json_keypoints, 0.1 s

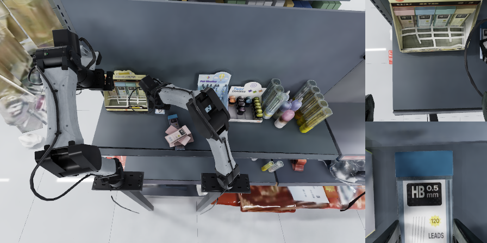R 371 74 53, 46 5 -89, 0 -100 -6, 47. L 275 275 300, 45 -1 -89, 1 -100 2, 98. Camera -181 -26 844, 50 -1 -87, 2 -100 3
{"right": {"points": [315.7, 67.3, 159.2, 371.2, 107.0, 55.1, 371.0, 40.5, 50.9]}, "left": {"points": [221.6, 276.2, 406.9, 275.8, 216.0, 300.4, 274.5, 334.2, 298.6]}}

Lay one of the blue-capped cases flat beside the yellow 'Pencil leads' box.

{"right": {"points": [315.0, 66.8, 160.0, 371.3, 103.3, 56.1, 371.1, 43.1, 52.3]}}
